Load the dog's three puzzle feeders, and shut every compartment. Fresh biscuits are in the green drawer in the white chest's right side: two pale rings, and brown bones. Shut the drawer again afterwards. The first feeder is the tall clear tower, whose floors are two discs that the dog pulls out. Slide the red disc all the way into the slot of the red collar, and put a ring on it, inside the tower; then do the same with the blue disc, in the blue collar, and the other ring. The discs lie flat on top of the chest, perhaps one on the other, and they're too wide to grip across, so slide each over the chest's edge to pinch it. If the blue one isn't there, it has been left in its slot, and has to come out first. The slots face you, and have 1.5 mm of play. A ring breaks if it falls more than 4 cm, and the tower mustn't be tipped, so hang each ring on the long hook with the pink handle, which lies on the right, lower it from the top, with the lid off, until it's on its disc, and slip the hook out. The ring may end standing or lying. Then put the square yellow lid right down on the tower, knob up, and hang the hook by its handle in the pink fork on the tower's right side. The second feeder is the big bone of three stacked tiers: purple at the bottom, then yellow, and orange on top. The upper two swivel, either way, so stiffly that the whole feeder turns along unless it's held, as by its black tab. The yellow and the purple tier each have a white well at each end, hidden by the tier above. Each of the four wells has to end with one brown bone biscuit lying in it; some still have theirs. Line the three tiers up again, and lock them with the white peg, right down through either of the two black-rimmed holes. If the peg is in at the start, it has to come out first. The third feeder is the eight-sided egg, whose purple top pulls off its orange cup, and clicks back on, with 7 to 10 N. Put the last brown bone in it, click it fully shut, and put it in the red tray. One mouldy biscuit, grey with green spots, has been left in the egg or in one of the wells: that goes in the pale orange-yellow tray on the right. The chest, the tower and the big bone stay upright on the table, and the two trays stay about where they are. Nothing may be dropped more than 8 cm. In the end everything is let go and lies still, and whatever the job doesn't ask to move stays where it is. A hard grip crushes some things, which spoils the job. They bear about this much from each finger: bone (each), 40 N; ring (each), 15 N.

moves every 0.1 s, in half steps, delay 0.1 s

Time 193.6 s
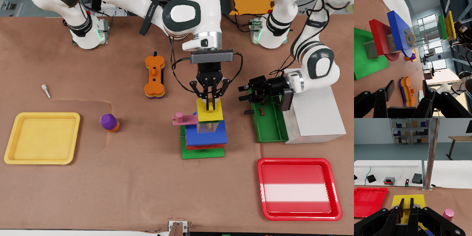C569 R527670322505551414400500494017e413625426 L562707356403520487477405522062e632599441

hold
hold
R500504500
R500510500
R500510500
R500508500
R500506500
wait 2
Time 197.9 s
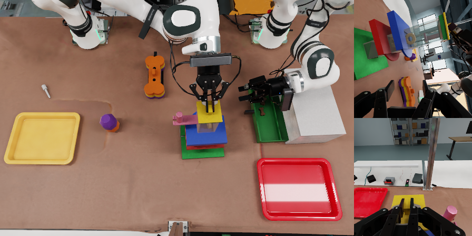C569 R527674322506549413400501494017e413626426 L562707356403520487477405522062e632599441

R496524504
R496524504
R496524504
R496524504
R496524504
R496524504
R496520502502500502533 L496502504500502494500
R496518502502500502533 L490504508500502488500
R496518502502500502533 L480510516498504476500
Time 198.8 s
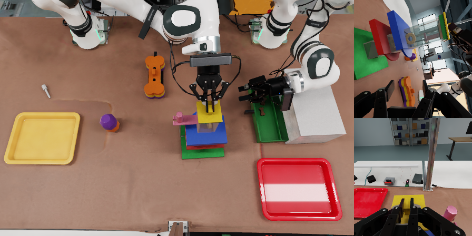C569 R527674322506549413400501493033e413626426 L562708357403522488476406523062e631599443

R496514502502502502523 L470512522498504466500
R496508500502502502510 L458512534499506452500
R496506500 L451508545499508440500
R496496512 L447508553497510432500
R496486526 L445508559497512428500
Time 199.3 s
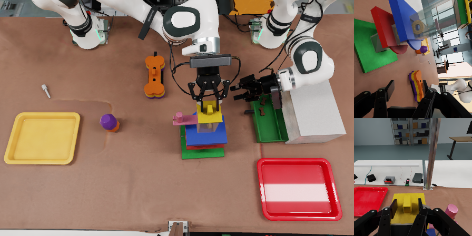C569 R527675322506549413400500493050e413625427 L554713361412547494453415525062e627597449

R493468552 L447510561497514426500
R489448578 L449512559497514426500
R453452605514502500500 L449514553497514428500
R415464621530502498500 L445512547497514432500
R365498616548500493500 L435512545499514434500
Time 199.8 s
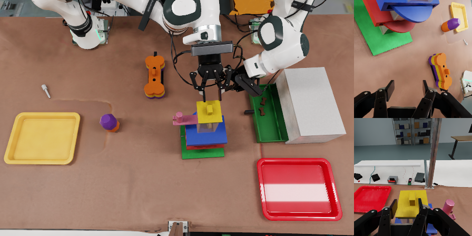C569 R526669336509556418400505493050e405616433 L544719376450586506419451533062e621596458

R329526604560496491500 L427514547499514436500
R307548592564492493500 L411518555499514436500
R303556584564492493500 L395524567501514438500
R351544566544496497500 L411520547504508460500
R369544574540496498500 L393522561500502466500
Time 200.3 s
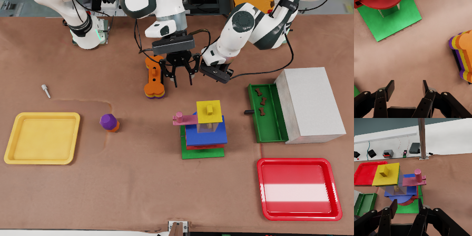C569 R498676348517581444401516493050e389602445 L533721388489599506410488542062e616597455

R419530565528496500500 L422518537500500480500
R417536575534494498500 L407520565494498472500
R439520559524494498500 L425510549496498480500
R431534571528492498500 L403508577482490484500
R423548583532492500500 L383508599468486492500
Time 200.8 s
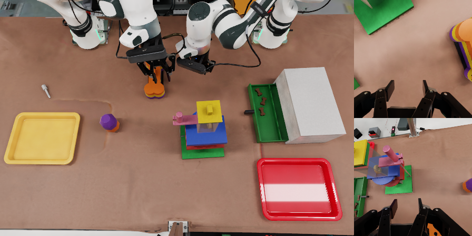C569 R483685359519591463402519497050e384596459 L522725398506600501409505541062e609601446

R423568601536492502500 L369510628454478499500
R429578613536492506500 L358508650446476507500
R453582621530492510500 L354506656444474513500
R473582622526492510500 L358506652444474517500
R489582622522490512500 L358510644444474519500
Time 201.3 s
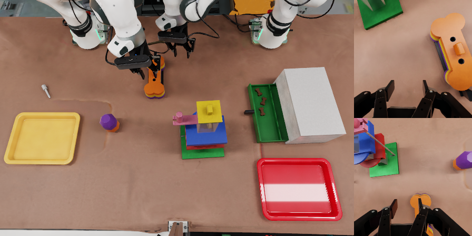C569 R469703376515597483401515501050e383595467 L500727424508594466404516522062e597606450

R497582620520490512500 L356516640444474521500
R505584618518492514500 L354522640446476523488
R511586616518494514500 L352530642446476525488
R515590612516496514530 L363554616454478525489
R519596604516494514530 L377578591458482522500
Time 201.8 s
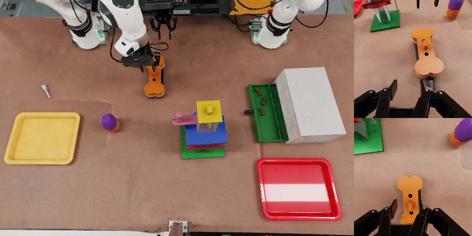C569 R464723397503600494400503501057e384596466 L476728452502573431400505503050e574620459

R523600586514494510530 L412598537474486514500
R529602570514494506516 L442608497488490508500
R531600546512494502500 L466602468498492504500
R534596530512494498500 L477586456e470552494
R536566520510496496500 L480554474e484530498
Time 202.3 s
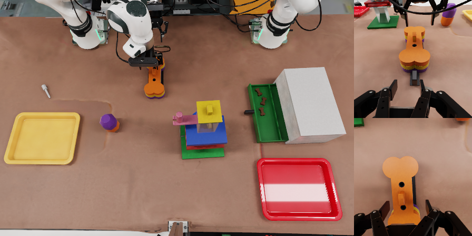C569 R463739406497600497400497500080e386597457 L470745450504565424400502497050e561635466

R534540514508496496500 L480530498504502504500
R532514510506496496500 L482512516504504504500
R534498506 L482504526504504504500
R534490504 L484504526504504504500
R532490504 L484506524504504504500
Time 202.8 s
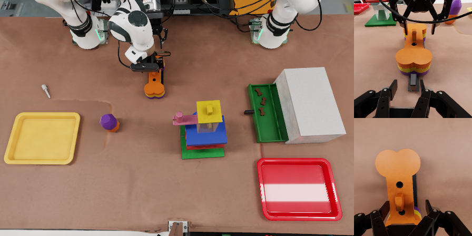C569 R464745407499600501400499500080e387599449 L469748447504566425400501496050e560637465

R528492504 L488506520
R518498502 L492506512
R506502502 L496506504
R500506500 L498504500
R498506500 L500504498
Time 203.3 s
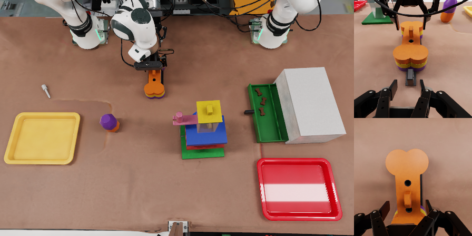C569 R467743408500600501400500498080e387600448 L467748450501567425400500498050e560637466

R498504500 L500504498
L500504498
hold
hold
hold
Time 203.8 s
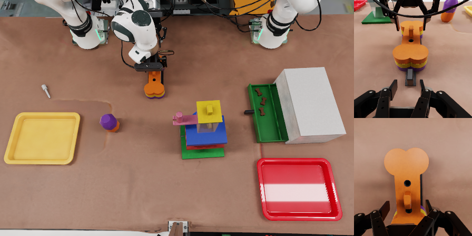C569 R467744408500600502400500498080e388600447 L467749450502567425400500498050e559638465

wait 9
R498502494 L502506490
R498506490 L502514480
R498518488498500500500 L502524468
R498528486 L502532458
R500544492 L502532458500502500500
R506560500 L502528462
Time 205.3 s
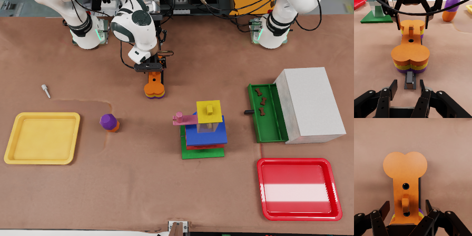C569 R465746405498600498400497497080e388601445 L467753445502567426400500497050e559639464

R512554506504504496500 L500518476
R514554510504504496500 L502512484
R514548508504504496500 L500508486
R516540506504504496500 L500504490
R516536506504504496500 L500504490
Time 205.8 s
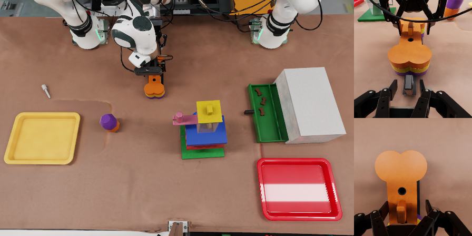C569 R465752405497600498400497497080e389603440 L467755442502567426400500497050e558640463

R514528504504504496500 L500504492
R514522504504502496500 L500504492
R514518504 L502502492
R514516504 L502502492
R514516504 L502502494500504500460
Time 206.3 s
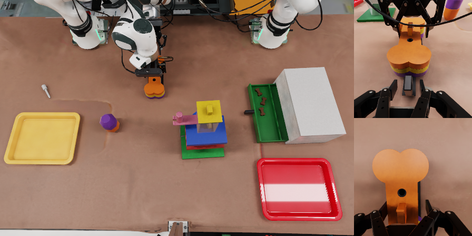C569 R465753405498600499400498497080e390605438 L467755442502567426400500498050e558640463

R512516506 L504502496500502500460
R510516506 L506500500500502500460
R508512504 L504498502500500500467
R506506502 L504496504500500500483
R502502500 L502496504500500500483
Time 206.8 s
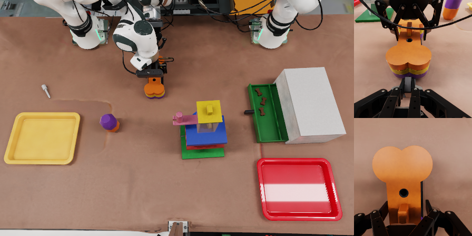C569 R467756406499600501400499498080e390606436 L467755441501567425400500499017e558640462

L502496504500500500483
R498496498 L502496504
R498496500 L502496504
R498496500 L502496504
R498496500 L502496504
R498496500498500500460 L502496504
R496496498498500500460 L502496504
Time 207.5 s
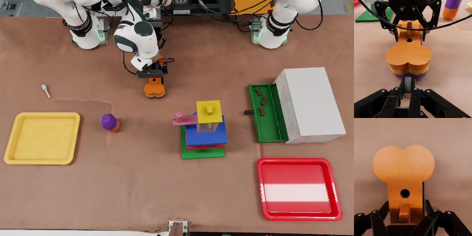C569 R467756406499600501400499498079e391606436 L467755441501567425400500499017e558640462

R496496498498500500460 L502496504
R496496500498500500460 L502496504
R496496500498500500460 L502496504
R496496500498500500460 L502496504
R496496500498500500460 L502496504
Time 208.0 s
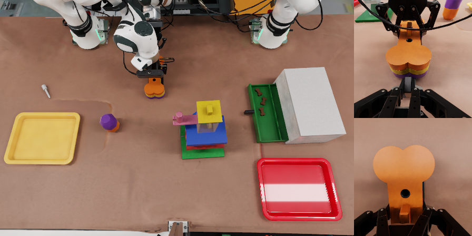C569 R467756406499600501400499498061e391606436 L467755441501567425400500499017e558640462

R496496500 L502496502
R496496500 L502496502
R496496500 L502496502
R496496500 L502496502
R496496500 L502496502
R496496498 L502496502
R496496498 L504496500
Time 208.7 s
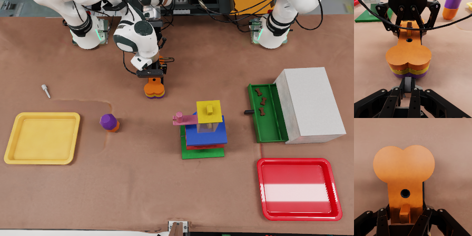C569 R467756407500600500400500498061e391606436 L467755442501567426400500499017e559640462

R498496496 L504496500
R498494494500496500490 L504496498
R498490494500492500490 L504496498
R498490494500482500490 L504496498
R498490494500472500490 L504496498
R498490494500458500490 L504496498
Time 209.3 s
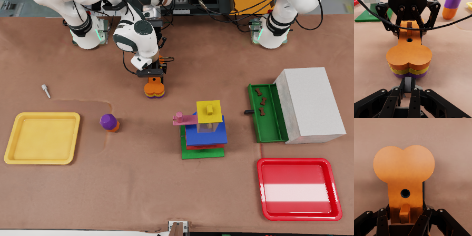C569 R467756407500600500400500492061e390606436 L467755442501567426400500499017e559640462

R498490494500450500490 L504496496
R498492492500442502490 L504498496
R498492492500438502490 L504500496
R496494492502438502490 L504500496
R498496494502438502490 L504502496
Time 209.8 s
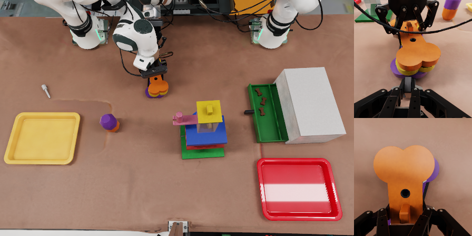C569 R467755407500600499408500461062e389606436 L467754442500567426400499499017e559640462

R498498494502436502490e492504486 L504504498
R498500494504436502490e494506484 L506506498
R498502496504436504490 L506508498
R498502494504438504490 L506506498
R498502494504438504490 L506506498
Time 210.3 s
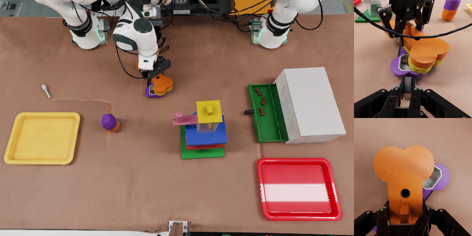C569 R467754407501600498427499431062e389606436 L467754442500567426400499499017e559639462

R498502494504438504490 L506506498
R498504494504442504490 L506506498
R498504494506446504490 L506508498
R498506494506456504490 L506508498
R498506494506466504490 L504506498
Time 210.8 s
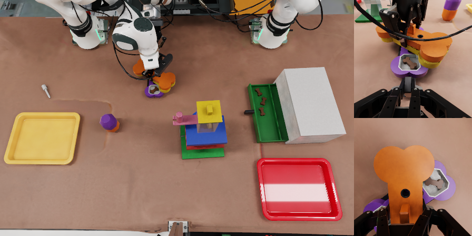C569 R467754407501600497449498414061e388606435 L467754442500567426400499499017e559639462

R498506494506476504490 L504506498
R498506494506484504490 L504506498
R498506494506488504490 L504506498
R498506494506490504490 L504506498
R498506494506490504490 L504506498
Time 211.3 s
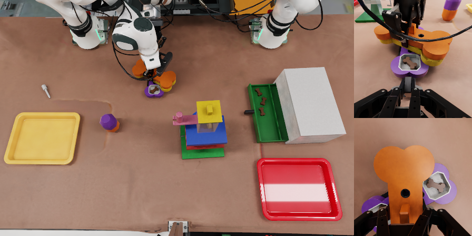C569 R467754407501600497454498411061e387606435 L467754442500567426400499499017e559639462

R498506494506490504490 L504506498
R498506494506490504514 L504506498
R498506494506490504514 L504506498
R498506494506490504514 L504506498
R500506494506492504510 L504506498
R510504498506496500500
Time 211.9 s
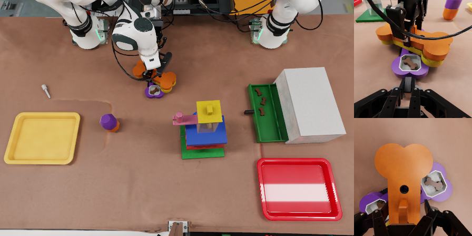C569 R465754406499600497458497409075e387606434 L468755442501567425400500499017e559639462

R514506500506500498500 L494498498
R514508502506500498500 L494498500
R512508502506502498500 L494498500
R510508504 L494498500
R508506504 L494498500
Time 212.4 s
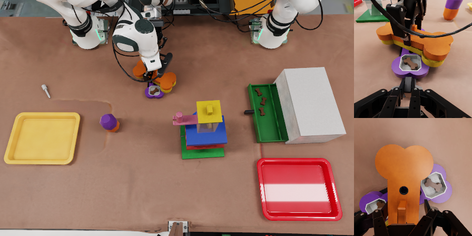C569 R467754405499600499459499409075e386607432 L468755441501567425400500499017e559639462

R504504506 L494498500
R502498508 L494498502
R502492508 L494498502
R502488508 L494498502
R502484508 L494498502
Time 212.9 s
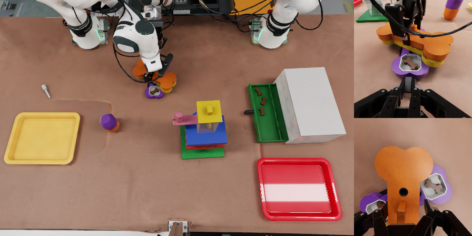C569 R467754405499600500459499409075e386607432 L468755441501567425400500498017e559639462

R500480510 L494500502
R498478510 L494500502
R496482512 L496500502
R492486510 L496500502
R490488510 L496500502
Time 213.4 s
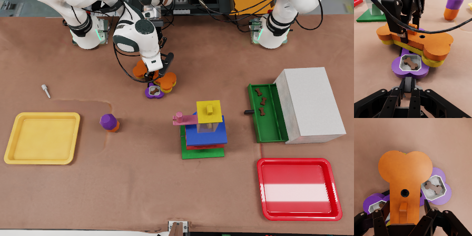C569 R468752405500600500459500409075e385607432 L468755441501567426400500498017e559639462

R490490510 L496500502
R490490512 L496500502
R492490512 L496500502
R490490510 L496502502
R490490504 L496502502
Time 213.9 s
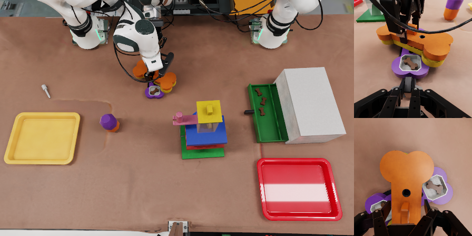C569 R469752406500600502458502409075e385607432 L468755441501567426400500498017e559639462

R488492502
R488494500
R492496502
R496498502
hold
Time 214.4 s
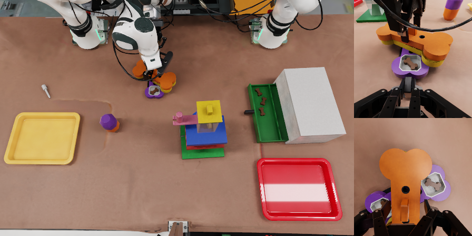C569 R466750406498600500458499409075e385605435 L467755441501567425400500498017e559640462

R506502502
R506504500
R506504500
R506504498
R506504498
R504504498
R504504500
R504504500
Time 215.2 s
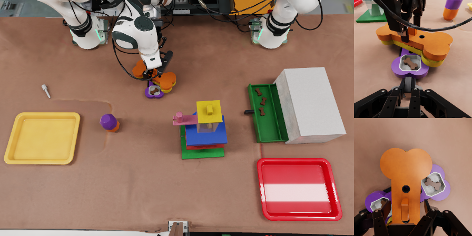C569 R467750406499600500458499409075e385605435 L467755441501567425400500498017e559640462

R504504502
R504504502
R504504502
R504502502
R502502500
R502502500
R502502500
R502502500
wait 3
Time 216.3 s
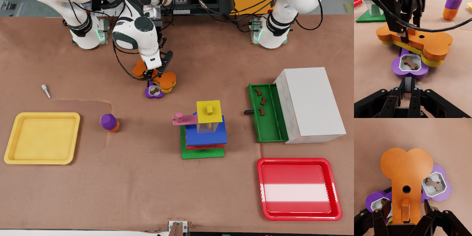C569 R467751406499600500458500409075e386605435 L467755441501567425400500499017e559640462

hold
hold
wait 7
R500500502500500500460
R500500502500500500460
R500500502500500500460
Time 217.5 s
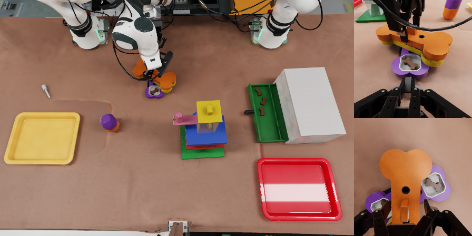C569 R467751406499600500458500409061e385605435 L467755441501567425400500499017e559640462

R498500498500500500460
R498500498500500500460
R498500498500500500460
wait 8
R498500498498494500490
R498498498498486500490
R498498498500474500490
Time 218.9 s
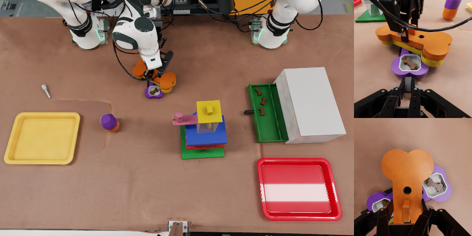C569 R467751406499600501459500409061e385605434 L467755441501567425400500499017e559640462

R498498498498462500490
R498498498498454500490
R498500498498448500490 L504502502
R498500498498446500490 L506502502
R498500498498444502490 L506502502
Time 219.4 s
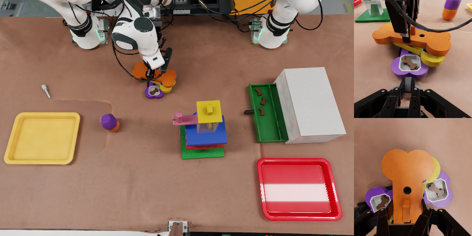C569 R467751406500600501486501401061e384606433 L467755441501567425400500499017e559640462

R498500498498444502490 L506502502
R498500496498444502490 L506502502
R498500496498444502490 L506502502
R498500496498444502490 L506502502
R498500496498444502490 L506502502
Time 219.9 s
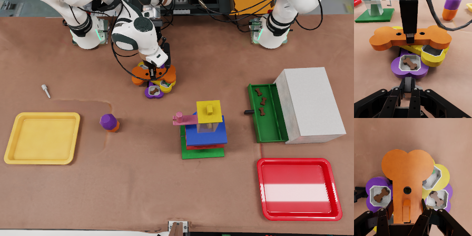C569 R467750407501600501516501401061e382606431 L467755441501567425400500499017e559640462

R498500496498444502490 L506502502
R498500496496450504490 L506502502
R498500494496454504490 L506502502
R498500494496464504490 L504502502
R498500494498472504490 L504500502
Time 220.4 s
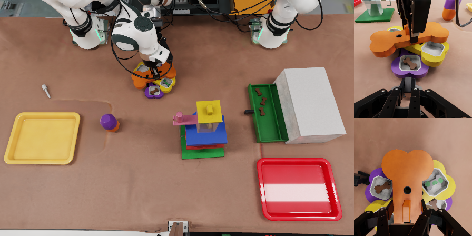C569 R467751407501600501543501410061e381607429 L467755441501567425400500499017e559640462

R498498494498480504490
R498498494498486504490
R498498494498490504490
R498498494496492504490
R498500494496494504490
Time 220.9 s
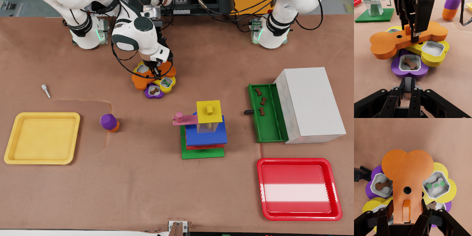C569 R467751407500600501549501413061e381608429 L467755441501567425400500499017e559640462

R498500494496494502490
R498498494498496502519
R498498494498498502519
R498498494498500502519
R500500496498502500514
